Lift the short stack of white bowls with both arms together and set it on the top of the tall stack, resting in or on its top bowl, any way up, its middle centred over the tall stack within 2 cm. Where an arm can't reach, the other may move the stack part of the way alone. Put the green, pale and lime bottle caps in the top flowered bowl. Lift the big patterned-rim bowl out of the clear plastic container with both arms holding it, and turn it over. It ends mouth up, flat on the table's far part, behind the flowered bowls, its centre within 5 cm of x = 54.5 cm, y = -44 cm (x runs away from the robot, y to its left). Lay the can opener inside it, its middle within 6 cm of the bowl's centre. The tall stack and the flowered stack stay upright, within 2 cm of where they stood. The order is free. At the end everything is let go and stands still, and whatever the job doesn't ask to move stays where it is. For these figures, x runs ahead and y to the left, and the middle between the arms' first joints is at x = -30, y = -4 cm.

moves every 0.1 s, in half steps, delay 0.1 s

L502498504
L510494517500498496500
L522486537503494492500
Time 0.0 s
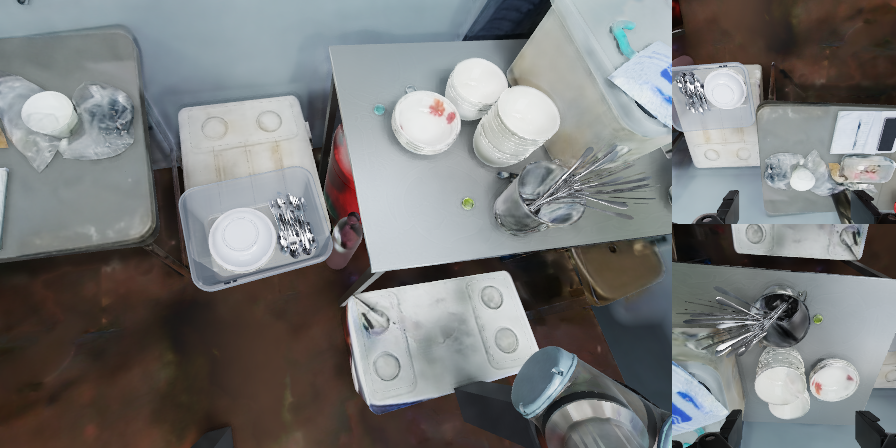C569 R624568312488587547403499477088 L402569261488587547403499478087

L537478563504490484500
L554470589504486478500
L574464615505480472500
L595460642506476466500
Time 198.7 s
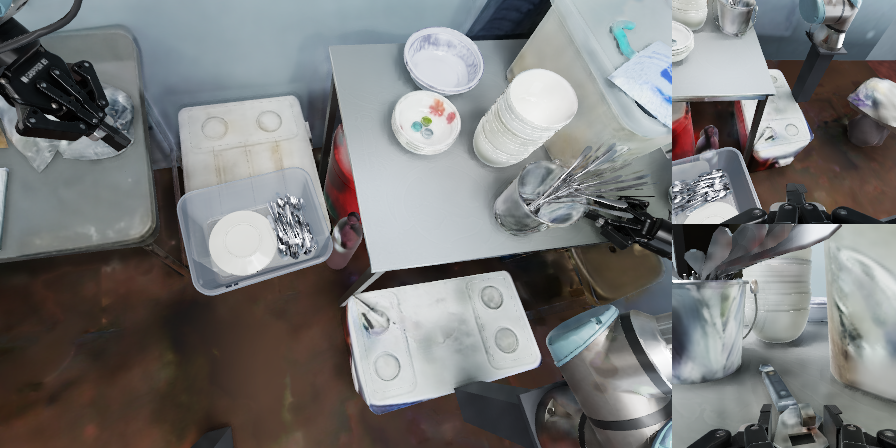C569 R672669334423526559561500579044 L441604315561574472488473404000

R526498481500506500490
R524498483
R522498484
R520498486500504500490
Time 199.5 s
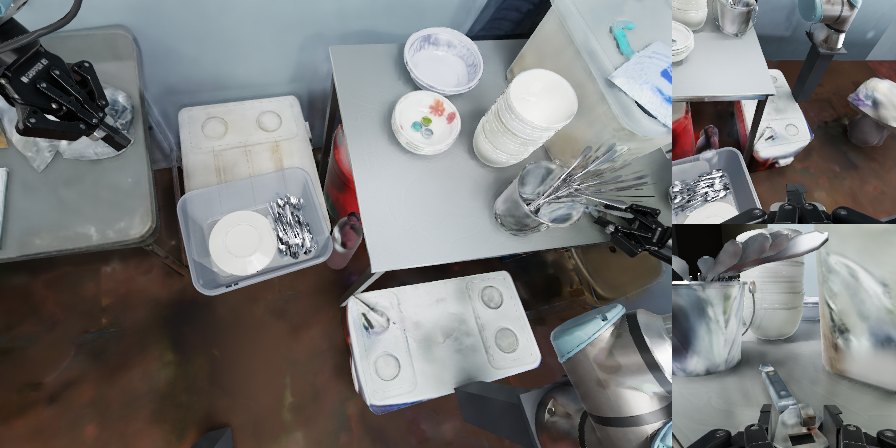C569 R677669330425526561563500577044 L441604315561574472488473404000

R513498491
R513498491
R511498493
R509498493
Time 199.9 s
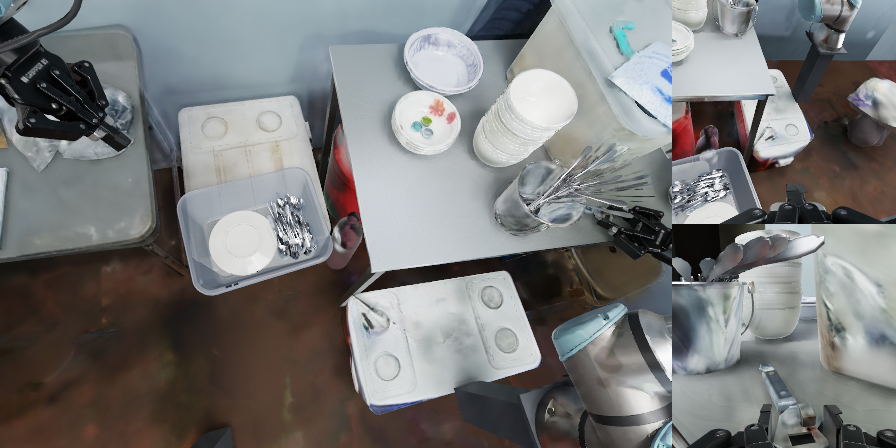C569 R679669329426526562564500577044 L441604315561574472488473404000

R509498493
R509498493
R509498495
R509500495500502500490
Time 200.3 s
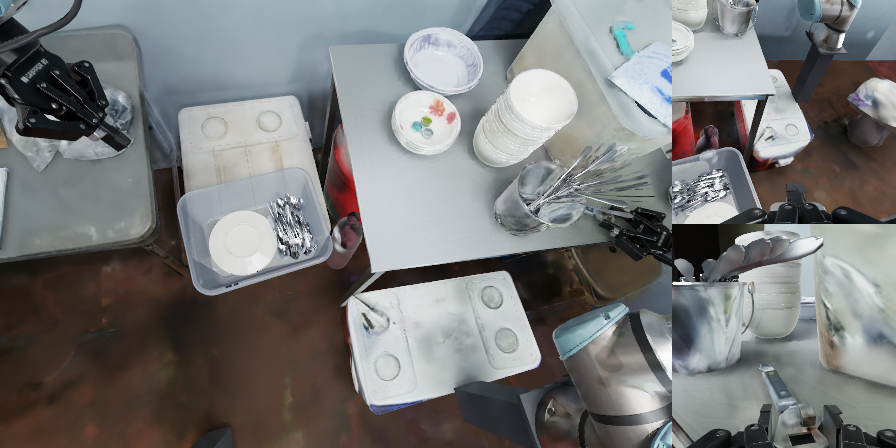C569 R679669328426526562565501576044 L441604315561574472488473404000

R509500495
R509500495
R509500495
R509500495
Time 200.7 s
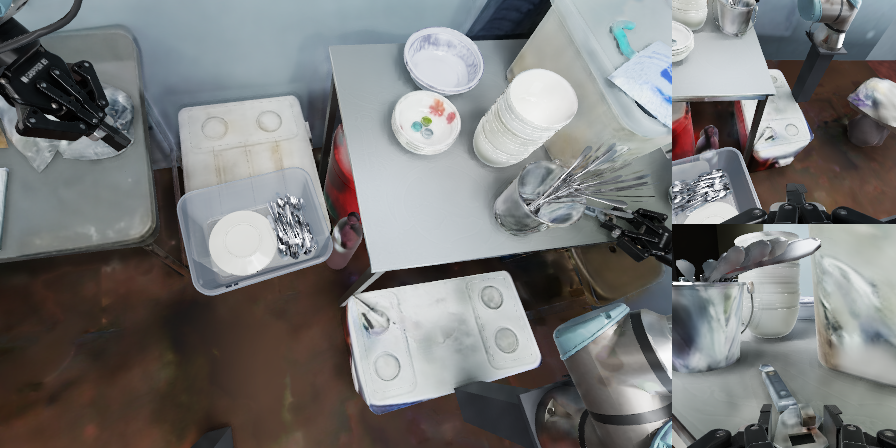C569 R680669327427526563565501576044 L441604315561574472488473404000

R509498493500502500490
R509498495
R507498495
R504500496
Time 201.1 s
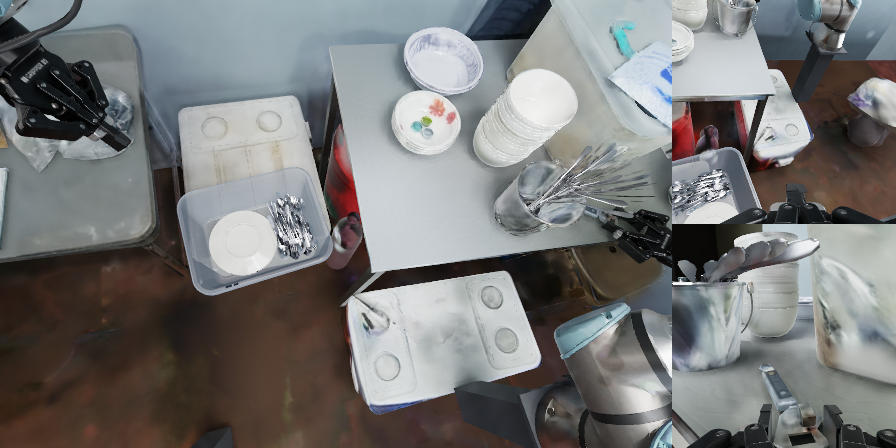C569 R681668327427526563565501576044 L441604315561574472488473404000

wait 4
R502486486500498498490
R505450452497492492490
R503404404494484485490
R494362354488476481490
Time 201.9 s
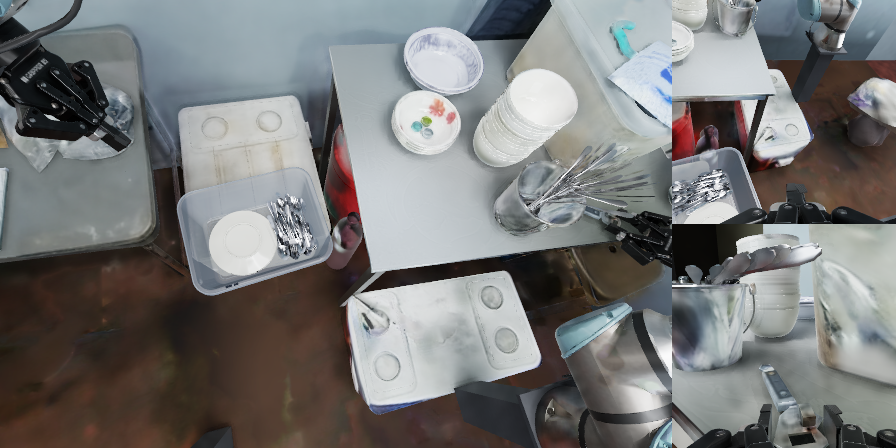C569 R682666324427527562565500576044 L441604315561574472488473404000

R480336319484470478490
R479368351488476483490
R468376355488476485490
R469404386489482489490
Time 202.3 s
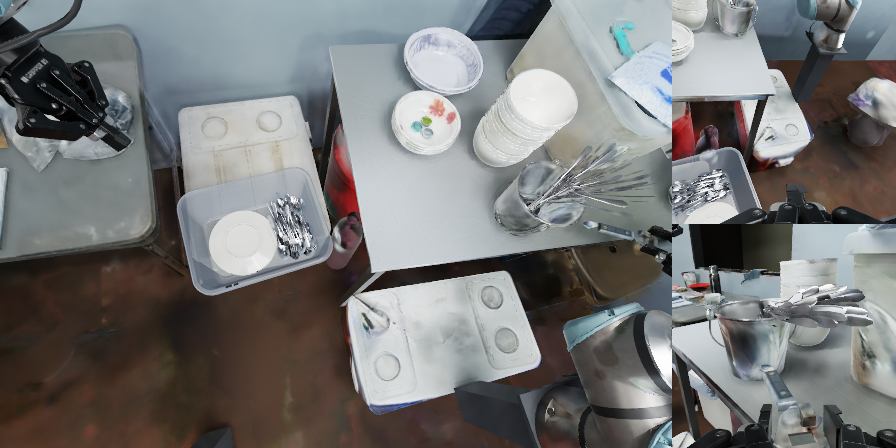C569 R681650306423536553556499583044 L441604315561574472488473404000

R475432419493488491490
R482458448494492495490
R489478473
R493488487
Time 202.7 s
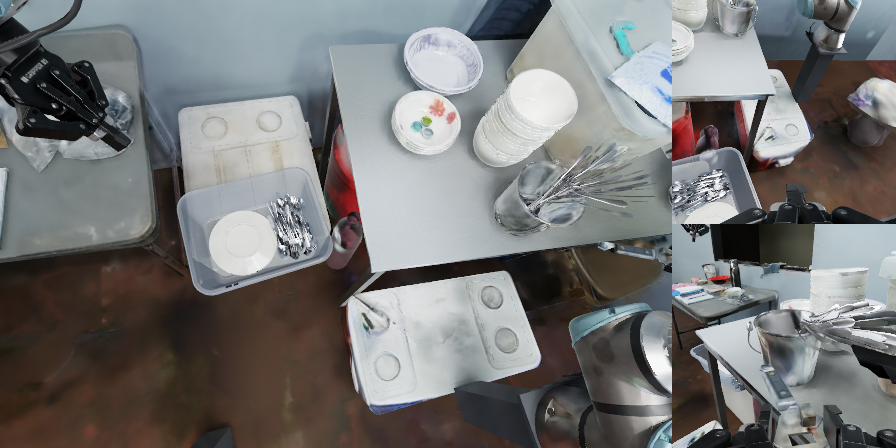C569 R678640295422541547551500586044 L441604315561574472488473404000

R497494494
hold
hold
hold
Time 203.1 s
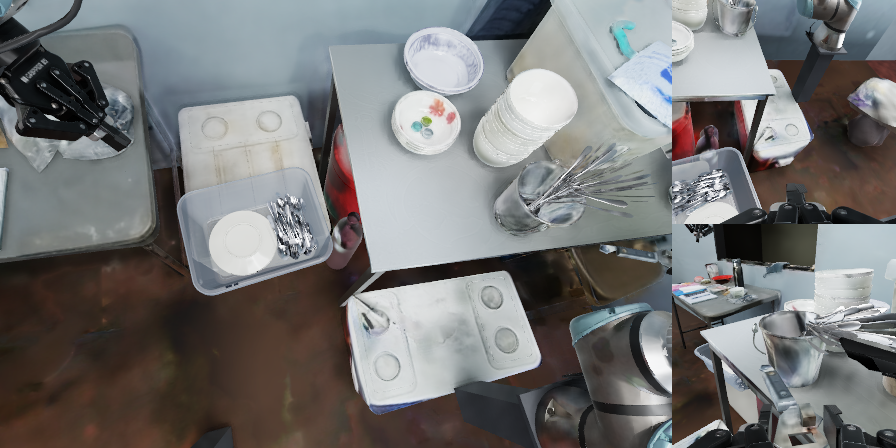C569 R677639294422542546551500586044 L441604315561574472488473404000

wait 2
R500500502502496498490
R496498504503486492490
R489492507508470487490
R481486510510450479490
R472478513515428472490
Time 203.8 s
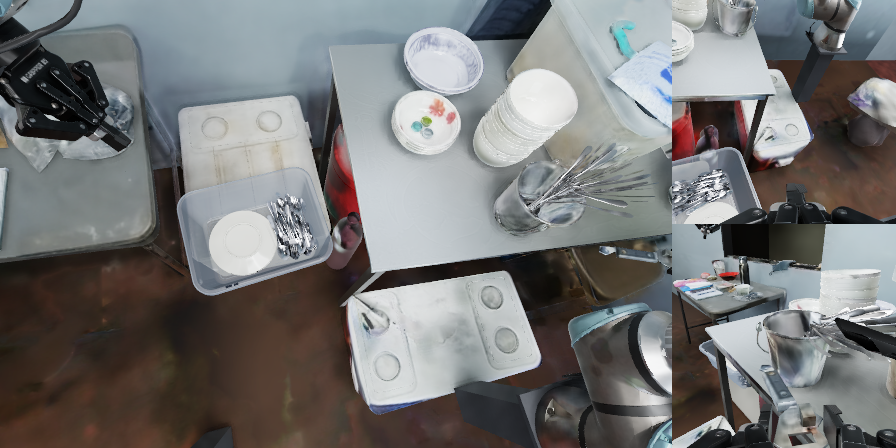C569 R677639294420543542546498589044 L441604315561574472488473404000

R468468518520406466490
R465458524527386461490
R464446534531366459490
R463434544535350460490
